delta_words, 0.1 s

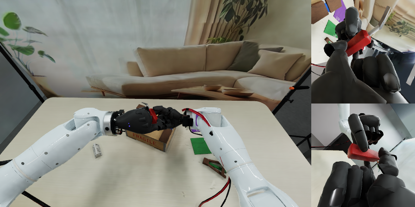R -23 406 360, -69 -72 -6, 72 -70 -1, 39, tips -13 -129 196, -10 -176 194, -20 -127 109, -5 -129 101, 11 -125 92. L -3 424 333, 64 68 34, 73 -68 -2, 21, tips -22 121 189, -24 152 183, -33 122 110, -15 126 104, -3 128 97. Camera 704, -1 70 72, 100 1 0

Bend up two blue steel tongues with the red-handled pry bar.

R down 1 close 34t508491494i506510495 L close 21t500500500i500500500
